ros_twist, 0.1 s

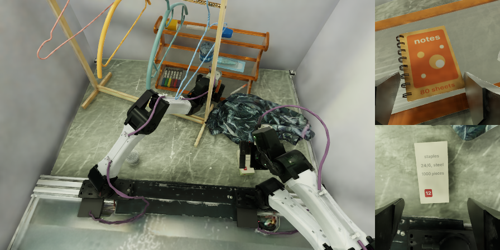R 132 -260 96, 54 5 -84, 7 -100 -1, 85. L 534 -105 44, 88 -39 -28, -42 -91 -4, 86. Camera -181 -15 841, 52 2 -85, 6 -100 1

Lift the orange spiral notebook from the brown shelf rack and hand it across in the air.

right_twist: {linear: {x: 0.000, y: 0.000, z: 0.000}, angular: {x: 0.00, y: 0.00, z: 0.00}}
right_gripper: {position: 0.086}
left_twist: {linear: {x: 0.002, y: -0.002, z: 0.007}, angular: {x: 0.06, y: -0.01, z: 0.00}}
left_gripper: {position: 0.064}
